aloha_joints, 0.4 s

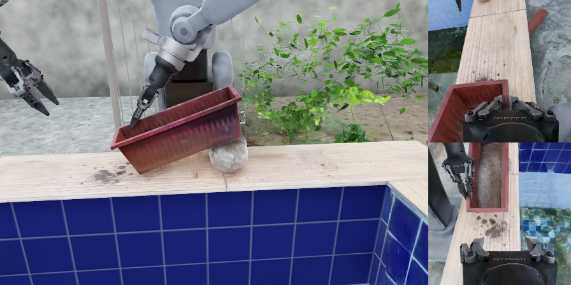R joints -23 14 -25 93 24 -3 -77, 381 -307 192, -4 58 -82, 100 6 0, 77. L joints -18 -76 96 -118 -85 25 -30, 264 -156 104, 17 -54 -82, -98 -3 -18, 14. Camera 1175 -8 420, -92 7 -38, 8 100 -1
[-0.308, -1.326, 1.682, -2.052, -1.477, 0.445, -0.527, 0.13, -0.394, 0.253, -0.436, 1.626, 0.423, -0.046, -1.339, 0.76]

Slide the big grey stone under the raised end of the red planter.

[-0.313, -1.325, 1.680, -2.051, -1.484, 0.453, -0.523, 0.45, -0.392, 0.252, -0.438, 1.626, 0.423, -0.046, -1.338, 0.75]
